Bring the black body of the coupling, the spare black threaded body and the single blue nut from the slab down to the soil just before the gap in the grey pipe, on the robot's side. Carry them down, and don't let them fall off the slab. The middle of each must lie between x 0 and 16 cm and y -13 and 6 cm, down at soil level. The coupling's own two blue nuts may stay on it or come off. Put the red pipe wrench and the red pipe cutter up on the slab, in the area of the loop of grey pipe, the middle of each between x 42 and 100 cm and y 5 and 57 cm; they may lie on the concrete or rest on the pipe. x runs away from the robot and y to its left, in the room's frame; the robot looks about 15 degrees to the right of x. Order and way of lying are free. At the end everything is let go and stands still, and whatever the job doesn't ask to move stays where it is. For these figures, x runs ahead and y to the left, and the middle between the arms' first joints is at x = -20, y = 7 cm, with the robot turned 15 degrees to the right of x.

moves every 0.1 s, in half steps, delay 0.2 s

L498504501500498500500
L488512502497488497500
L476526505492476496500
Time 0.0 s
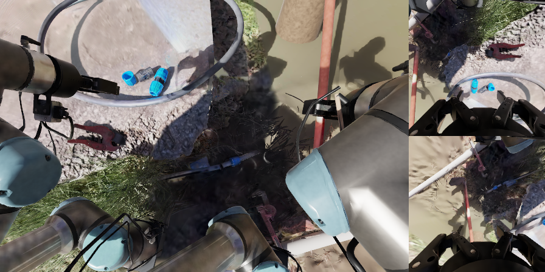C565 R558608308512587548403501523088 L421610337510588546402501521088

L460544508488458492500
L444562510483442489500
L427578510481426488500
L413592507478412487500
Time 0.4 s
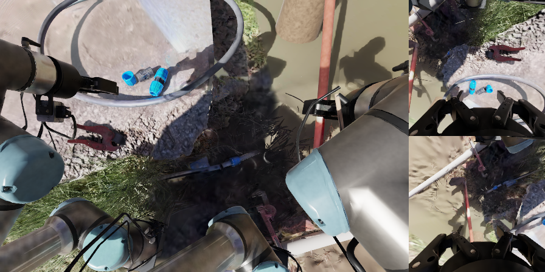C565 R558608308512587548403501523088 L419613337508589544401503512088

L401602503477402485500
L392610495477392485500
L384616487477386485500
L382618480480384486500
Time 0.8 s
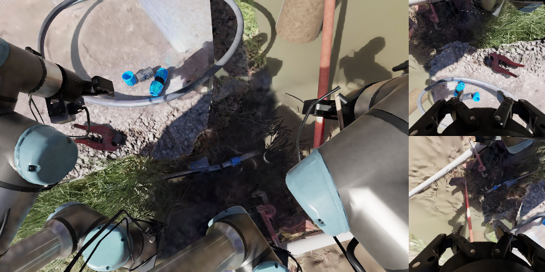C565 R558608308512587548403501523088 L409623338499593538403508478088

L381616472481384488500
L385610466483386489500
L392602461485392493500
L404592459487402494500
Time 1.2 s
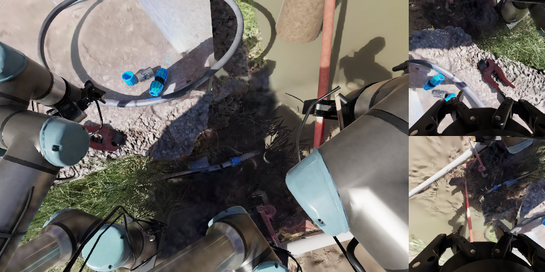C565 R558608308512587548403501523088 L396637336490596526425510435088

L417580460490414497500
L432566465491430499500
L452548473494450500500
L468532482496468500500
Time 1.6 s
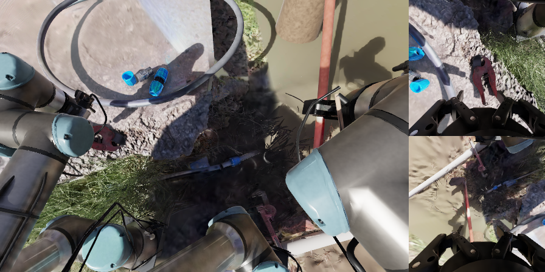C565 R558608308512587548403501523088 L384648332484597515458507409088

L481518490497482499500
L489510493498490501500
L494506496
L497504499
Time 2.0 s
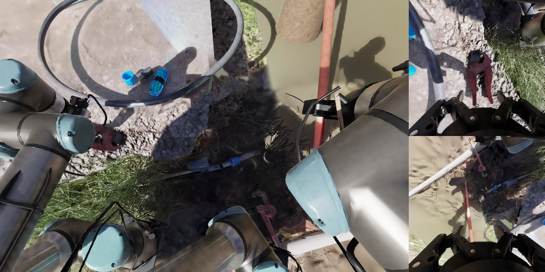C565 R558608308512587548403501523088 L379653329482598510474505403088

hold
hold
hold
hold
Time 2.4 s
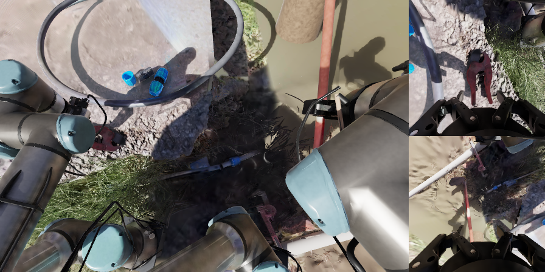C565 R558608308512587548403501523088 L379653329481598510475505403088

L498510501
L496520501
L494526502
L494530502
L492530503502498499500
L495528504
L495524504
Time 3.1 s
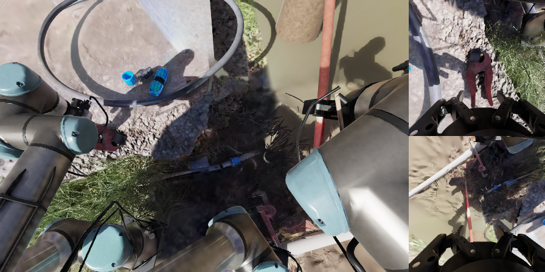C565 R558608308512587548403501523088 L378656329481598509476505403088

L495522504
L494520502
L496520501
L496518501
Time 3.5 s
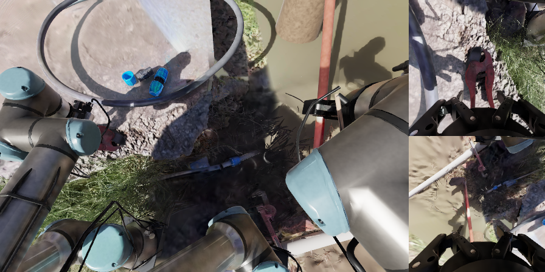C565 R558608308512587548403501523088 L378659330481598510476505403088

L496516501
L497514503
L497512503
L499512503
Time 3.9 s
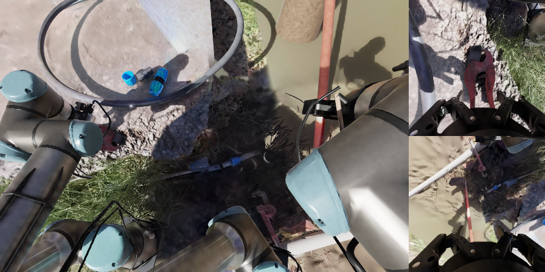C565 R558608308512587548403501523088 L377662330481598510476505403088

L498510501
L498510501
L498508501499498498500
L498508501
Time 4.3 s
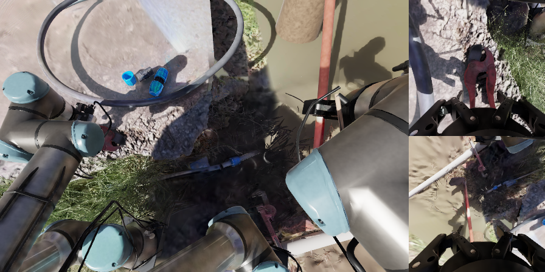C565 R558608308512587548403501523088 L377663330481598510476505403088

L498508501
L498508501
L498508501
L498508501
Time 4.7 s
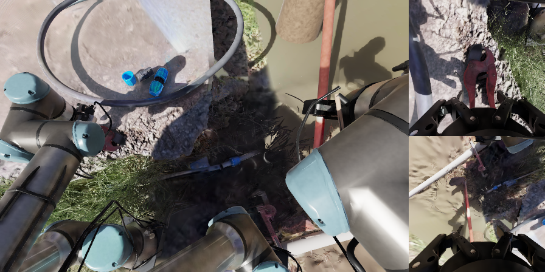C565 R558608308512587548403501523088 L377664330482598509477505403088

L499508503
L499508503
L499508503
L498506501
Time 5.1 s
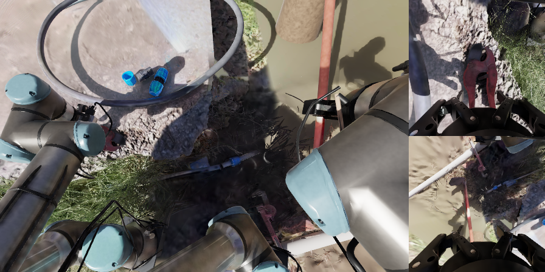C565 R558608308512587548403501523088 L376665330482598509477505403088

L498504501
hold
hold
hold
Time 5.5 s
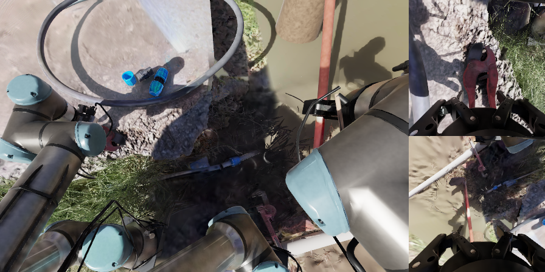C565 R558608308512587548403501523088 L376666330482598509477505403088

hold
L500500500500500500460
L500498500500500500460
L500500500500500500460
hold
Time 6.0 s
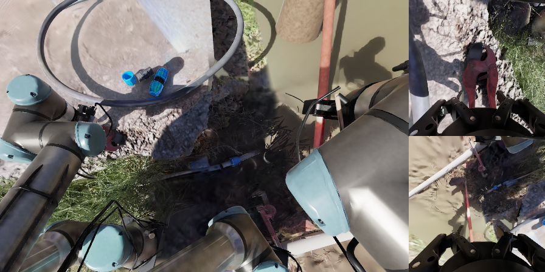C565 R558608308512587548403501523088 L376666330482598509477505403088

L500500500500500500460
L500500500500500500460
L500500500500500500460
L500500500500500500460
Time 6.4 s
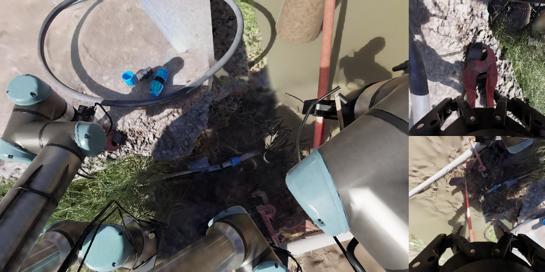C565 R558608308512587548403501523088 L376666330482598509477505403071

L501478502
L501430504
L501382502
L500366500
L499390498
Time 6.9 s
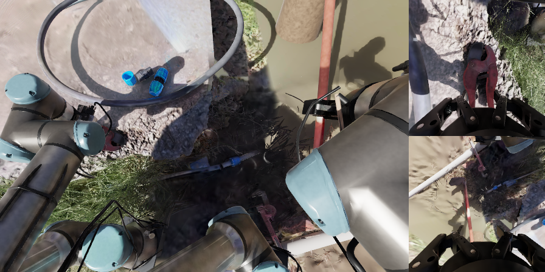C565 R558608308512587548403501523088 L376664330482598509477505403071

L499426498
L499456498
L500476500
L500488500
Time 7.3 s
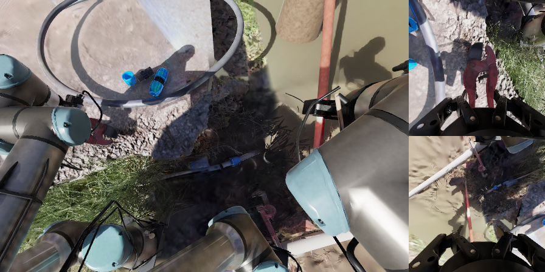C565 R558608308512587548403501523088 L376651330482598509477505403071

L500492500
L501494502
L501494502
L501496502
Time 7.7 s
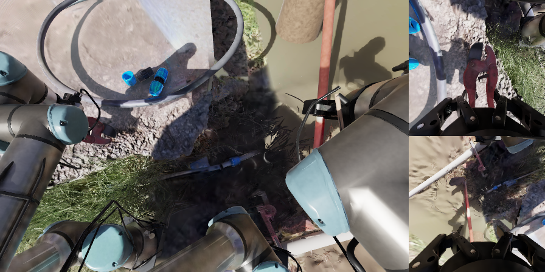C565 R558608308512587548403501523088 L376649330482598509477505403071

L501496502
L501496502
L501496502
L501496502
L500496500
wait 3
L502494510500496500490
L502484535501488497490
L501470578500476494490
L500460628500460489490
L494456679501446485490
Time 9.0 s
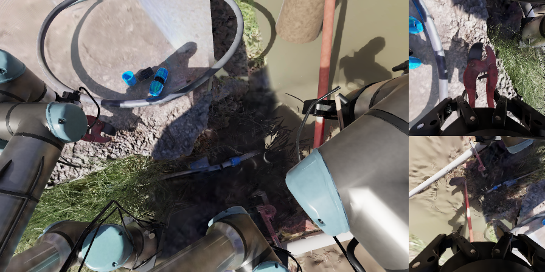C565 R558608308512587548403501523088 L376648332482598509479505402071

L487462724499434481490
L476478758499424479490
L478492706498440484490
L469512716498436482490
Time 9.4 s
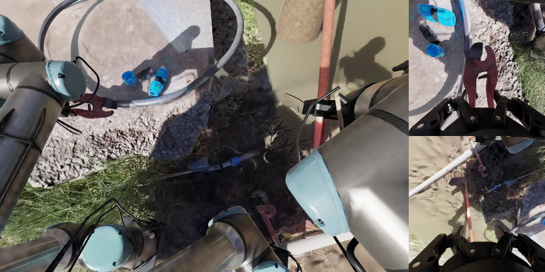C565 R558608308512587548403501523088 L376642351486599506499506400071

L459536718498436482490
L450554723498432482490
L443570715498432482490
L445574687496440484490
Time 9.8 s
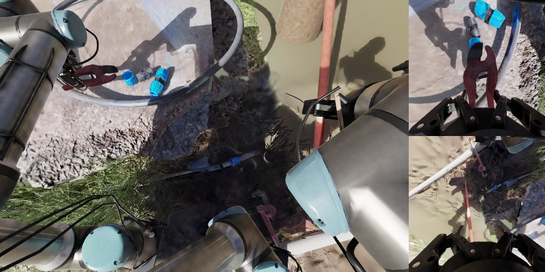C565 R558608308512587548403501523088 L373642378493600503527505404071

L456566640496454489490
L470548592497470492490
L481532552499482496490
L491518527499492498490
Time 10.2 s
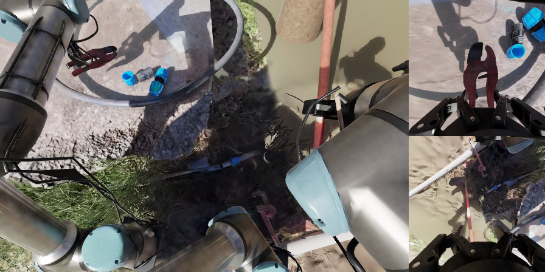C565 R558608308512587548403501523088 L366650401499600501550501414071

L494512513
L498508505
L499506503
L499504503
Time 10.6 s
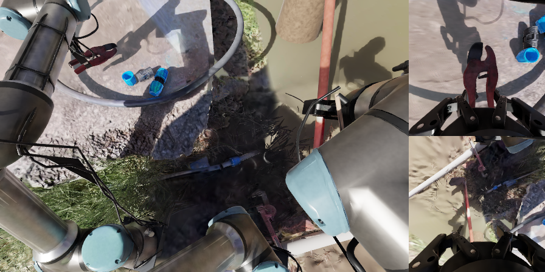C565 R558608308512587548403501523088 L365652406500600500555500416071

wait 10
L500528500
L500582500
L499610498
L501598497
L500570496
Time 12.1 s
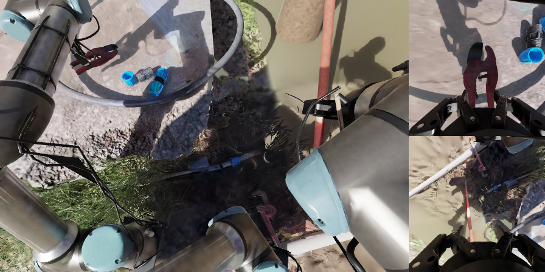C565 R558608308512587548403501523088 L365656406500600500555500416071

L500540496
L501522497
L501512497
L499506498
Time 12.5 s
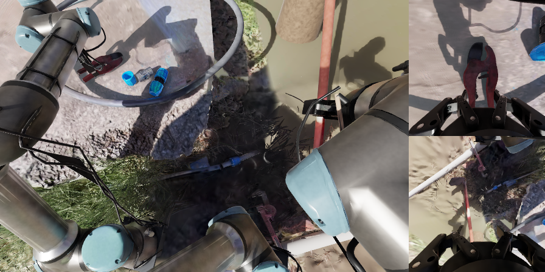C565 R558608308512587548403501523088 L365665406500600500555500416071

L499504498
hold
hold
L501502497500500500518
L501502497500500500518
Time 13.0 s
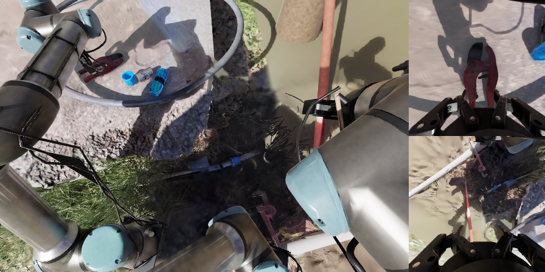C565 R558608308512587548403501523088 L365666406500600500555500416071

L502502499500500500518
L502500499500500500518
L500498500500500500516
hold
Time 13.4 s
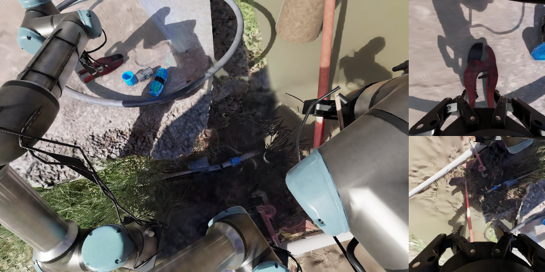C565 R558608308512587548403501523088 L365667406500600500555500416088

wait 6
L502500499
hold
L502488499
L500476500
L500464500
L500454500
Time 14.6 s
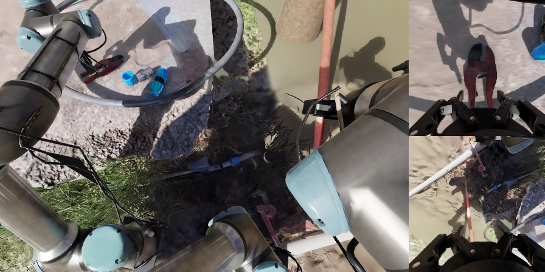C565 R558608308512587548403501523088 L365666406500600500555500416088

L500452500
L500450500
L500452500
L500452500
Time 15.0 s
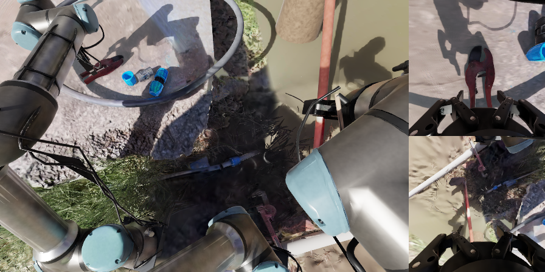C565 R558608308512587548403501523088 L365662406500600500555500416088

L500452500
L500462500
L500472500
L500484500
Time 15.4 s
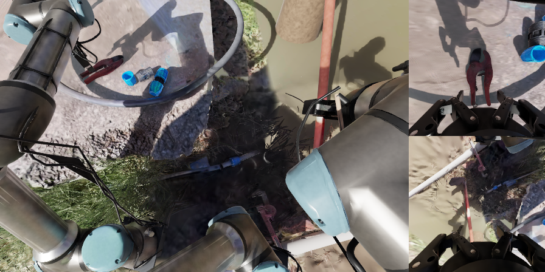C565 R558608308512587548403501523088 L365656406500600500555500416088

L502490499
L502496499
hold
hold
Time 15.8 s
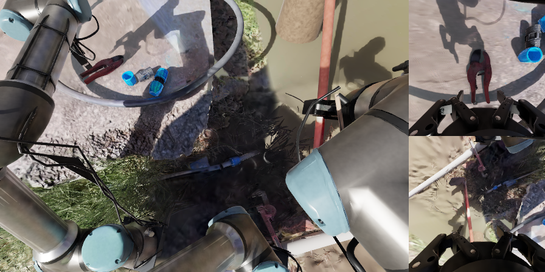C565 R558608308512587548403501523088 L365654406500600500555500416088

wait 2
L497500499
L490494495499504498500
L477486489498512494500
L461476482498520490500
L446464475500528487500
L433456467500536483500
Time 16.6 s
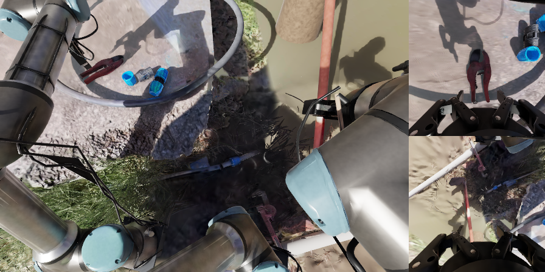C565 R558608308512587548403501523088 L364653405501600500553499415088

L421448459501542480500
L412440452503548480500
L406432443506552476500
L402426438510554475500
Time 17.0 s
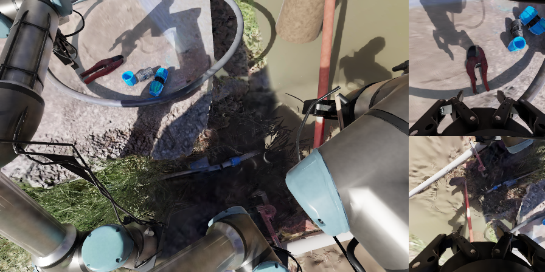C565 R558608308512587548403501523088 L356647402507600500541497409088

L402422432514556475500
L403420429516556475500
L407420428519554476500
L414424427521552477500
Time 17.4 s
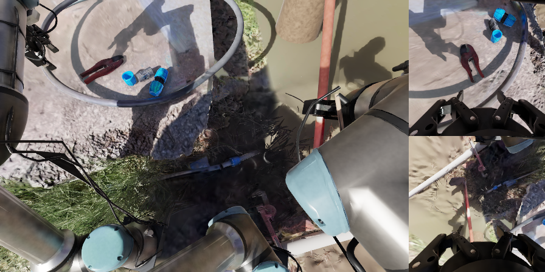C565 R558608308512587548403501523088 L345638394517599500519497402088

L421428431523548481500
L430434436522542483500
L439442444520536486500
L451452454517530489500
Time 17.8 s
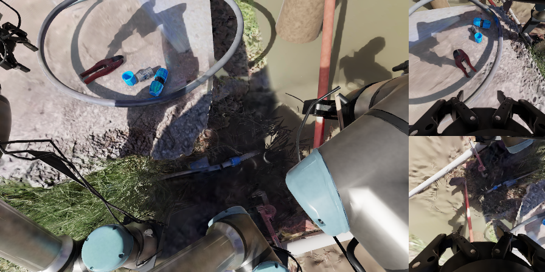C565 R558608308512587548403501523088 L335628386527596504497505400088

L464466466512522491500
L477480479509514495500
L487490488505508496500
L492498495
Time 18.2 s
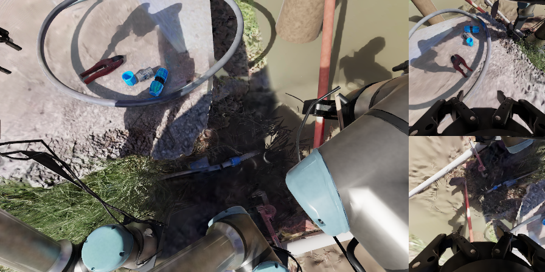C565 R558608308512587548403501523088 L329622380532594507485513402088

L495500498
L496502500
L497504499
L497504499
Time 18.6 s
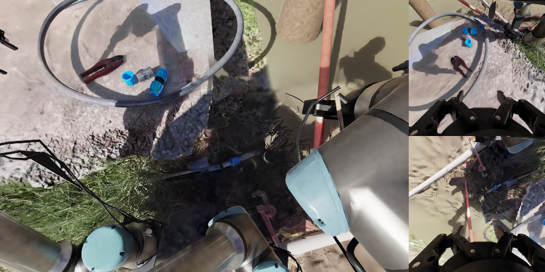C565 R558608308512587548403501523088 L327621379533594508482515403088

L497504499
L498504501
L498504501
L498504501
L498504501
L498504501
L498504501
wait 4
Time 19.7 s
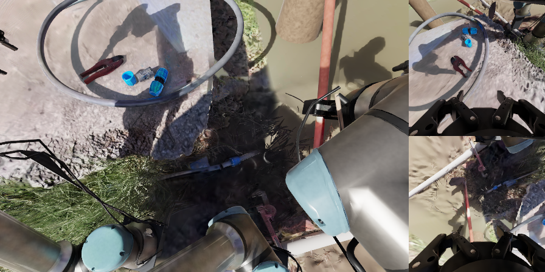C565 R558608308512587548403501523088 L327621379534594508482515403088

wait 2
R500498504500496500500
R495490517497488499500
R490480538494474496500
R484466566489458493500
R474458597486440490500
R461454632483422487500
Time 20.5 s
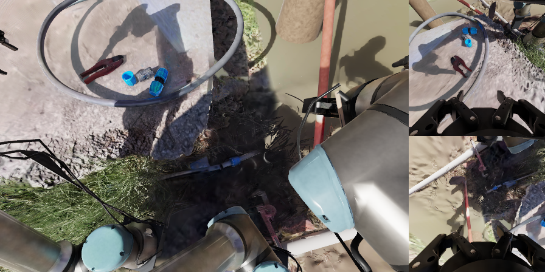C565 R558607310510587548402502518088 L327621379534594508482515403088

R444458666479404484500
R418468701479390482500
R386484730475376479500
R402494685481402484500
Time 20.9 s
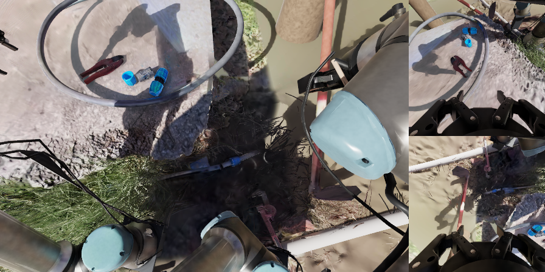C565 R554601324501590543401507488088 L327621379534594508482515403088

R367512700483396483500
R327536713482388481500
R352534672486410486500
R305558687486398484500
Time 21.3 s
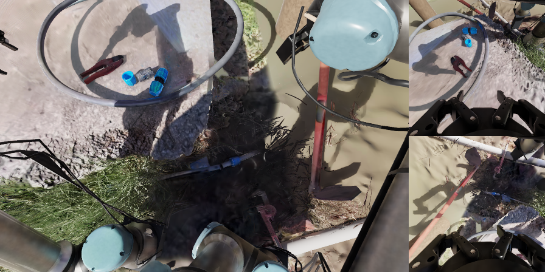C565 R539600352489594532421511440088 L327621379534594508482515403088

R349548635489424487500
R297572649488408485500
R340560608491430488500
R280586622491414486500
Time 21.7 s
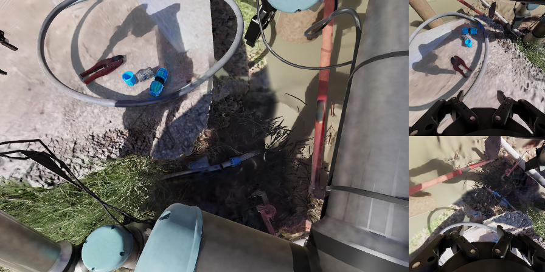C565 R521605370485596522446511416088 L327621379534594508482515403088

R326570590492434490500
R269598596491418488500
R319578569492436490500
R265606568491422488500
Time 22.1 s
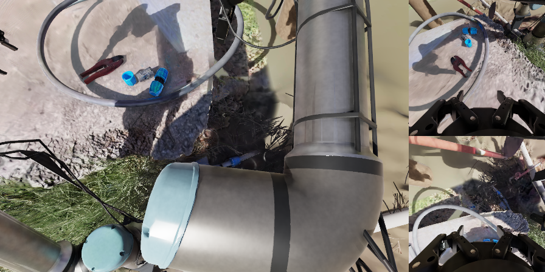C565 R499614384484598513477509403088 L327621379534594508482515403088

R317584546495440491500
R270610540494428489500
R239628526493420488500
R287606517495436491500
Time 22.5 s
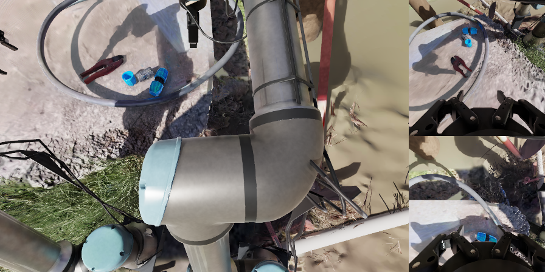C565 R474625393486599506506507400088 L327621379534594508482515403088

R273616503492432490500
R285612490493436492500
R301606482495442491500
R341588480495454493500
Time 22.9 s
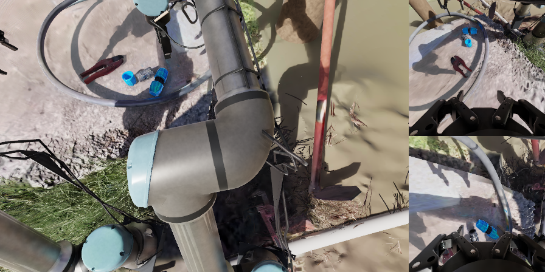C565 R447638395489599499535503406088 L327621379534594508482515403088

R392560484496468495500
R436536489499480496500
R466520493499490498500
R484510497
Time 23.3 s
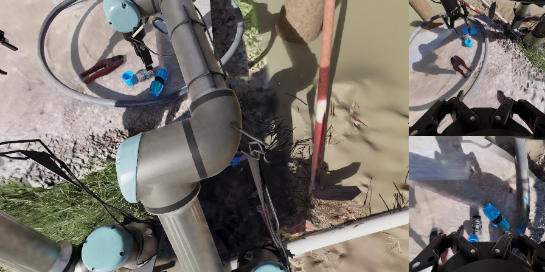C565 R426649393493600495554500416088 L327621379534594508482515403088

R493506498
R496504500
hold
hold
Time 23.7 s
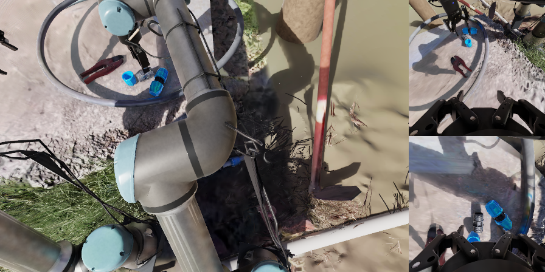C565 R424650393493600495556500417088 L327621379534594508482515403088

hold
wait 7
R501508502500500500483
R499518503500502500483
R499526503500502500483
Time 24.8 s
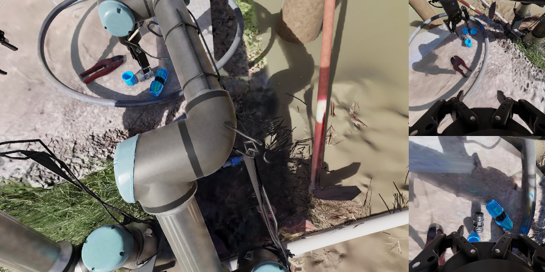C565 R424651393493600495556500417088 L327621379534594508482515403088

R498530501
R498530501
R498528501
R498522501
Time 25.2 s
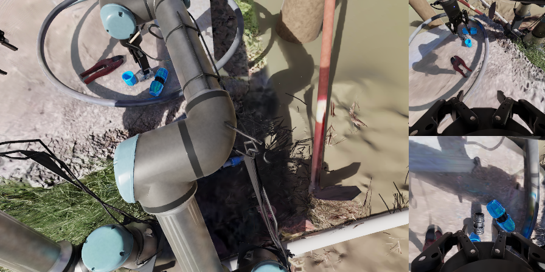C565 R424654393493600495555500417071 L327621379534594508482515403088

R498518501
R498516501
R497516499501502502500
R497514499
